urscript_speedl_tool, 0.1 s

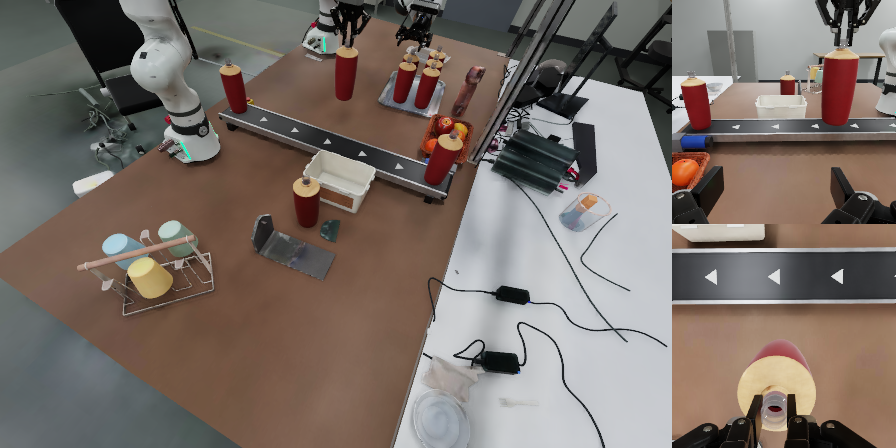R 65 406 1075, 0 100 1, -92 -1 40, 23. L 337 502 1309, -44 25 -86, -89 -1 46, 88. Camera 772, 5 81 59, 100 -6 0

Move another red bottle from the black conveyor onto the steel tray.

speedl(in_tool([-0.061, -0.111, -0.011, 0.00, 0.00, 0.00]), a=5) # right
rq_move(255) # right
speedl(in_tool([0.034, 0.055, 0.125, 0.00, 0.00, 0.00]), a=5) # left
rq_move(0) # left
